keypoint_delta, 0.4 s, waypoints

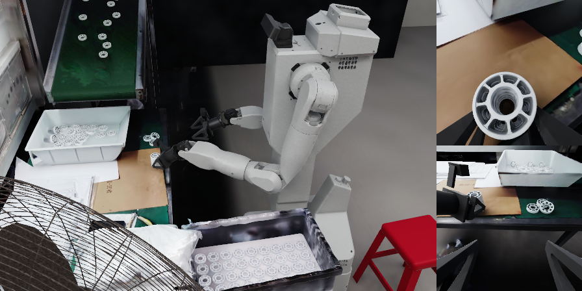R -124 1168 1830, -93 36 -10, -11 0 99, 89. L -304 1256 1683, -74 61 29, 37 0 93, 46. Camera 1279, 0 56 83, 100 0 0

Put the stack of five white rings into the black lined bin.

R500498501 L552448451488497483502497501
